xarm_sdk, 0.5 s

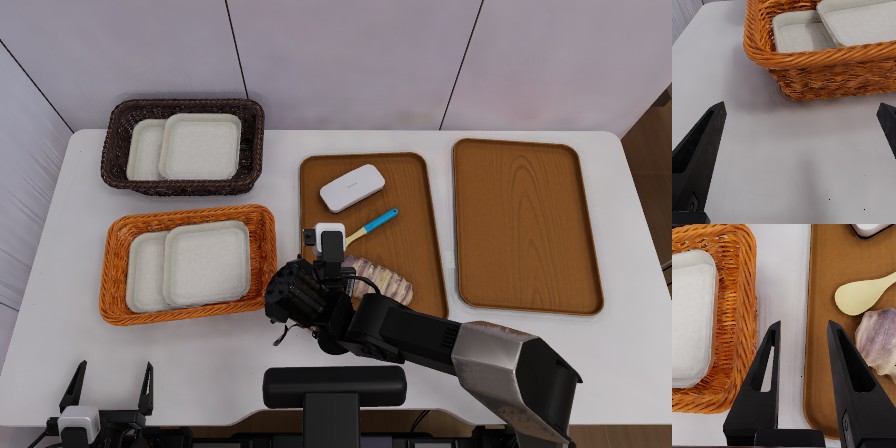R 287 36 142, 76 23 -61, 9 -97 -24, 26. L 126 332 92, 99 1 -12, 0 -100 -6, 94. Camera -1 3 860, 44 -1 -90, -1 -100 1
right.set_servo_cartesian([287.5, 36.2, 142.1, -158.3, -48.8, -11.2])
right.set_gripper_position(237)
left.set_servo_cartesian([126.5, 332.2, 91.9, -153.0, -82.1, -26.9])
left.set_gripper_position(850)

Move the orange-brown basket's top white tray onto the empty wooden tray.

right.set_servo_cartesian([294.0, 102.1, 134.6, -157.8, -45.4, -9.7])
right.set_gripper_position(233)
